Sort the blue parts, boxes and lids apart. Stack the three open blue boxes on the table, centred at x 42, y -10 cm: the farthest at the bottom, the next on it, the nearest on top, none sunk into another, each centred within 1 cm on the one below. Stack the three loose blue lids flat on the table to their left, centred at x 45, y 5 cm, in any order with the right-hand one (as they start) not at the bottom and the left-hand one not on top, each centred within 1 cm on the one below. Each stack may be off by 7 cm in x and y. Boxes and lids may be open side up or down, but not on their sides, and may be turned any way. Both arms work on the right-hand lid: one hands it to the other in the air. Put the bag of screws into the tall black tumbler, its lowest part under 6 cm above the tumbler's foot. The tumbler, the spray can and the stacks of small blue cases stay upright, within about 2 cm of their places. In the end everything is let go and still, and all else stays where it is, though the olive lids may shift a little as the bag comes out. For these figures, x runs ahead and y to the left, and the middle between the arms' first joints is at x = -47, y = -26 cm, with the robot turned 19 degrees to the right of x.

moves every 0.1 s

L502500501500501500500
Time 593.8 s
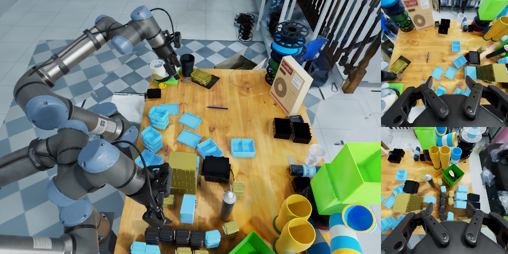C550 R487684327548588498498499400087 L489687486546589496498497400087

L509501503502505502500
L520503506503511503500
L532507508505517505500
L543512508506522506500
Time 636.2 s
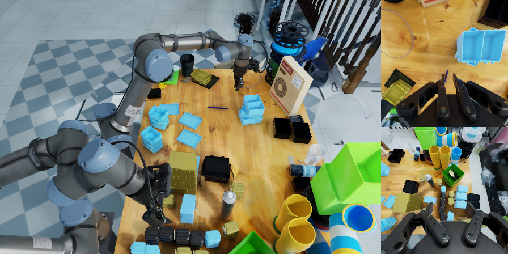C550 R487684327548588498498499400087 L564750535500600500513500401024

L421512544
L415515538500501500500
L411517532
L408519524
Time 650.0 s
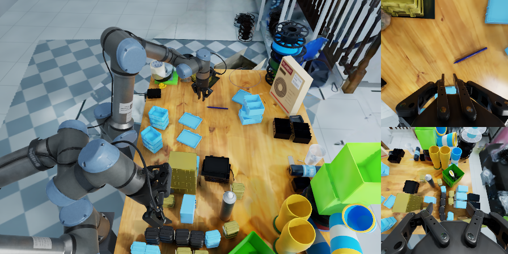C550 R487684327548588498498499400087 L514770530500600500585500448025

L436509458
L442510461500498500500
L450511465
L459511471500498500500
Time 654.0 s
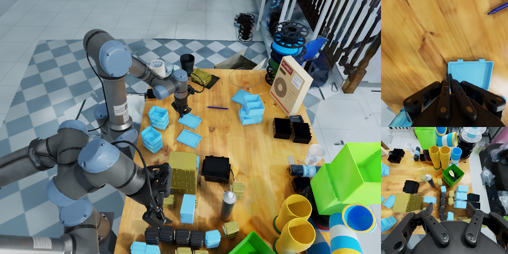C550 R487684327548588498498499400087 L487786512500600500587500451002

L501488500
L501485501
L501482501
L501488501
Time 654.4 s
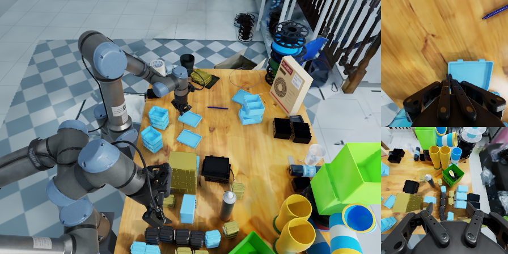C550 R487684327548588498498499400087 L487781512500600500587500451002

L501494501
hold
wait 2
L503499502
L510497508500501500499
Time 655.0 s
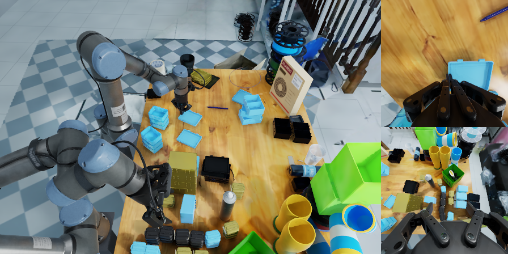C550 R487684327548588498498499400087 L488780512500600500587500451002

L521494516500502501499
L533491525500504501499
L544489532500505500499
L553489538499506500499
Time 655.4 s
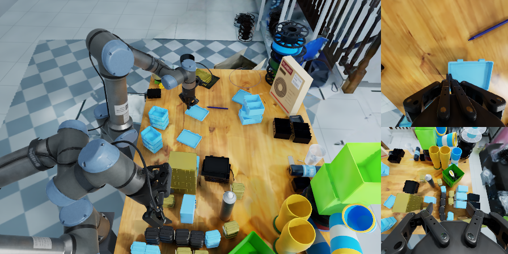C550 R487684327548588498498499400087 L500776522500600501585500447002

L560489542499506500499
L566491544499507500499
L569492545500507500499
L571495545500508500499
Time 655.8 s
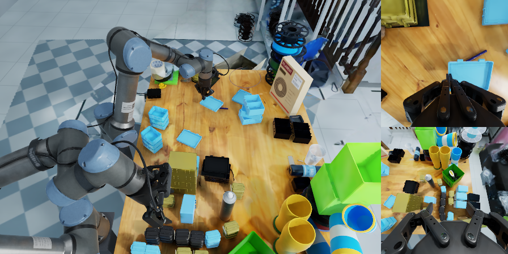C550 R487684327548588498498499400087 L524773538500600500580500440002

L571497545500508500499
L570501542500508500499
L567503538500508500499
L563506534500508500499
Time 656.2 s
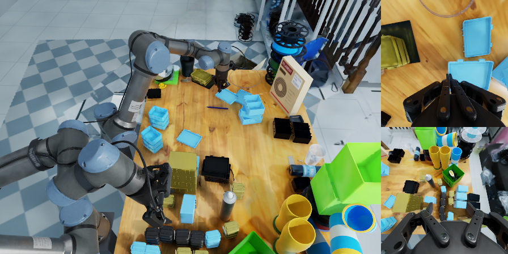C550 R487684327548588498498499400087 L549772554500600500573500432002

L557508531500507501499
L552510526500507501499
L545510521500506501499
L537511516499506500499
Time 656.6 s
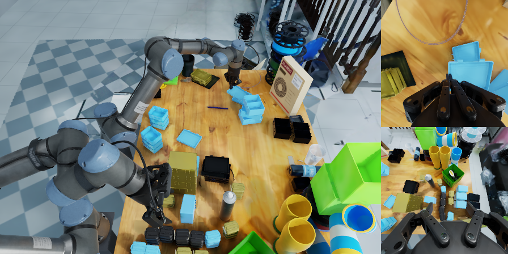C550 R487684327548588498498499400087 L567775563500600501568501426002

L529510513499504500499
L522508508499503500499
L513506504
L506504501
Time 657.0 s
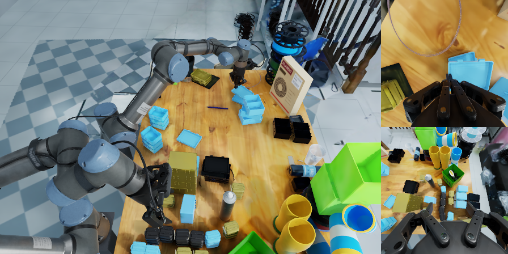C550 R487684327548588498498499400087 L575777567500600500565500424002

L501503500
L500502499
L500502499
L500502499
L500502499
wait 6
L500505500
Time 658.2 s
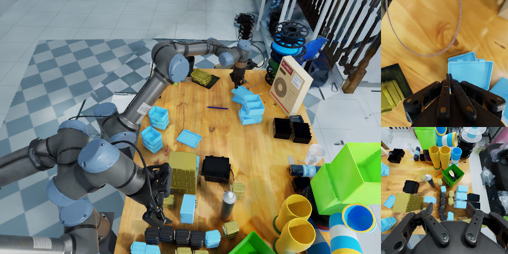C550 R487684327548588498498499400087 L575778567500600500565500424002

L500510500
L500514500
L500510500
L500508500
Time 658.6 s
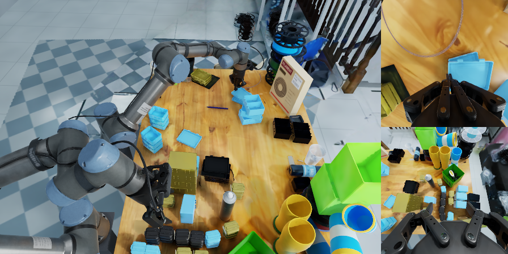C550 R487684327548588498498499400087 L575782567500600500565500424002

L500506500
L500506500
L500505500
L500503500
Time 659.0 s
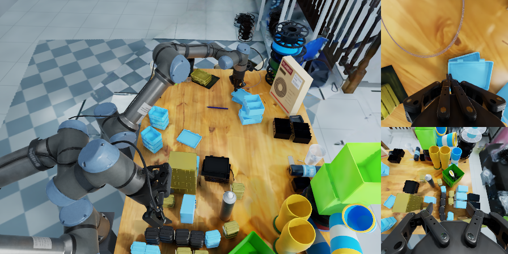C550 R487684327548588498498499400087 L575784567500600500565500424002

hold
hold
hold
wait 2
L500500500500501500523
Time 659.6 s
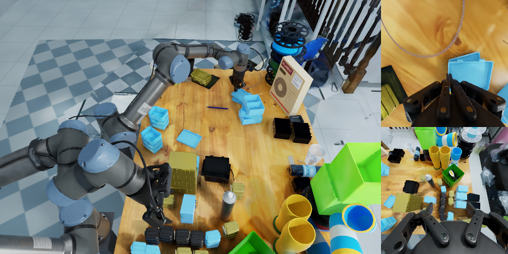C550 R487684327548588498498499400087 L575784567500600500565500424002

L500500500500501500523
L500497500500500500523
L500494500500500500511
L500488500
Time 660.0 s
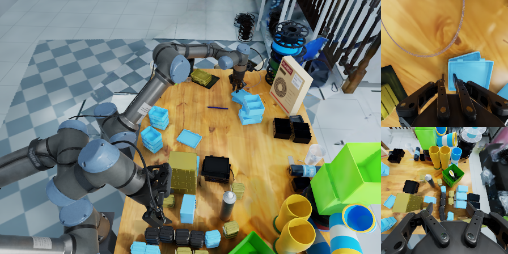C550 R487684327548588498498499400087 L574784566499600499565500424025

L501482500
L501481501
L501483501501500499540
L501484501501500499540
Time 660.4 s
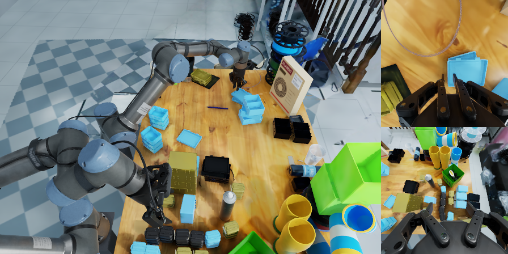C550 R487684327548588498498499400087 L575779566500600500565500424030

L501488501501500500539
L500493500500500500528
L501496501500500500516
hold
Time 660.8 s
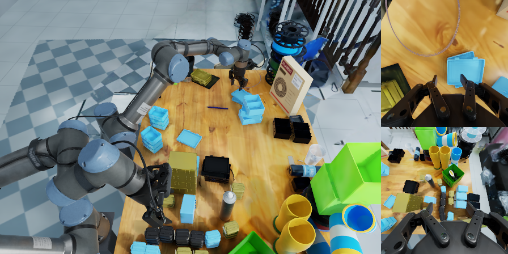C550 R487684327548588498498499400087 L575777566500600500565500424064

L500497502
hold
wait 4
L494496506
L476487519500501500500
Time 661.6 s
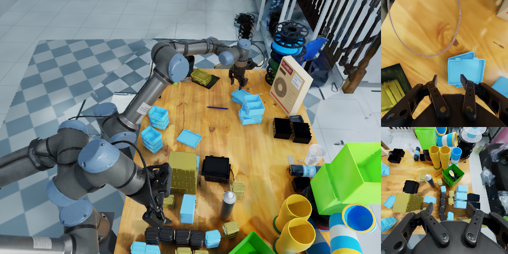C550 R487684327548588498498499400087 L573776568499600500564500424064

L449474537500503500500
L423463551500506500500
L401456556500507499500
L385455552500508500500
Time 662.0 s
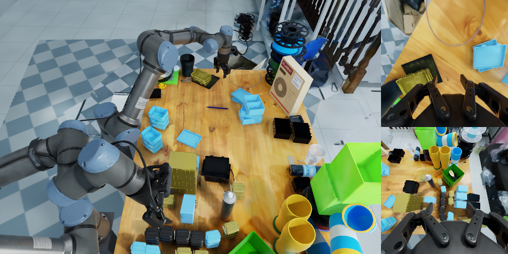C550 R487684327548588498498499400087 L545763585500600499559500419064

L377457541500508500500
L377462529501508500500
L384468517501507499500
L400477506500506500500
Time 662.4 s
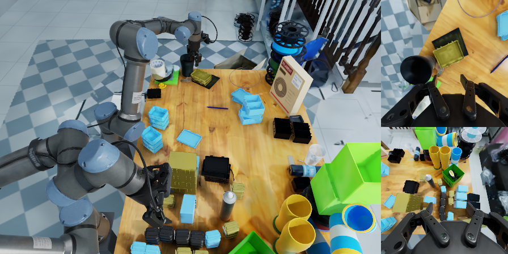C550 R487684327548588498498499400087 L501750595500600500551500414064

L424484499500505500500
L453491497500504500500
L479496498
L495500499
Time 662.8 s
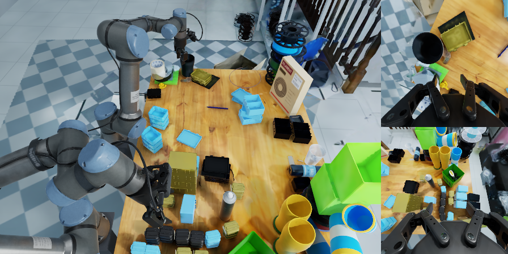C550 R487684327548588498498499400087 L485746595500600500547500412064

hold
hold
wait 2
L501505501500500499500
L502517503501502496500
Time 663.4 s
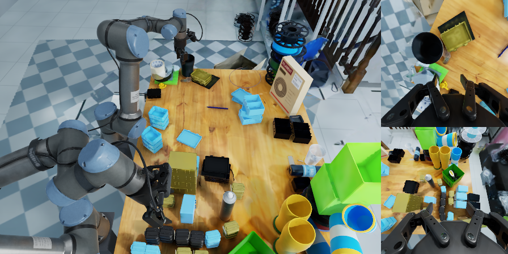C550 R487684327548588498498499400087 L485747595501600500547500412064

L502533505502505493500
L501548504502508490500
L500554503503509489500
L499554500504509489500
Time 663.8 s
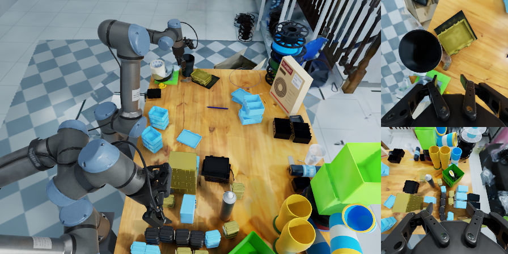C550 R487684327548588498498499400087 L486763596513599504539498408064

L498547497505509490500
L498537495505508492500
L498524496503505494500
L499512498501502497500
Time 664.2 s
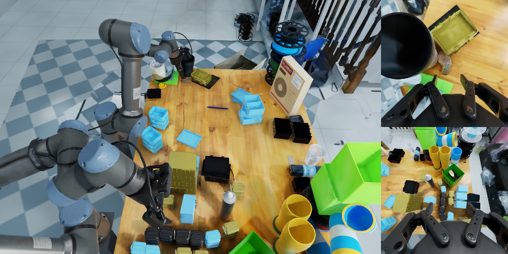C550 R487684327548588498498499400087 L485775595523597508530500405064

L499504500
hold
hold
hold
hold
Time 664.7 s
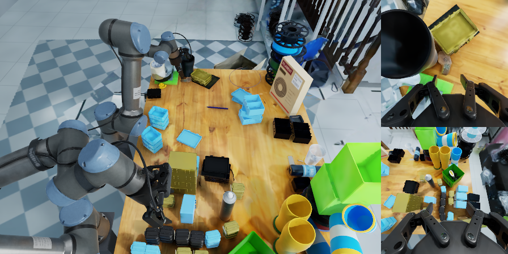C550 R487684327548588498498499400087 L485775595523597507530500405064

hold
hold
hold
L501506502500501500486
L502511504500503500486
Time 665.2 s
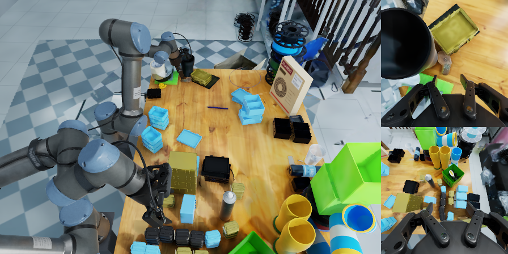C550 R487684327548588498498499400087 L485777595523597507530500404058

L503515506501504499487
L503513505501503499500
L503513504500502499495
L503515503500502500494
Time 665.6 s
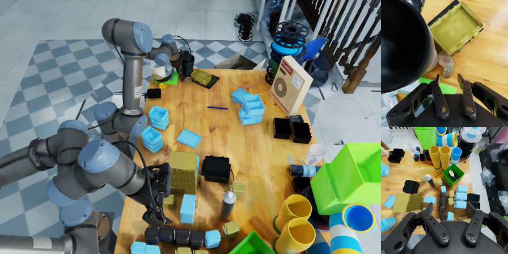C550 R487684327548588498498499400087 L486782597525597506526500403048

L504515504500502500495
L503514503
L503511502
L503509501
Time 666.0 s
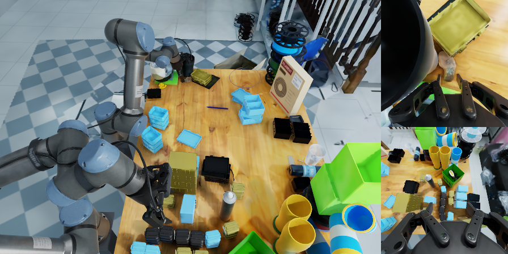C550 R487684327548588498498499400087 L487786598525597506525500403045

L502507500
L501505500
L501503500500500500493
L500502499500500500493
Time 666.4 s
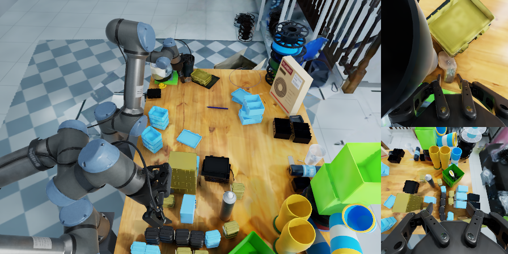C550 R487684327548588498498499400087 L487788598525597506525500403042

L500500499500500500494
hold
hold
hold
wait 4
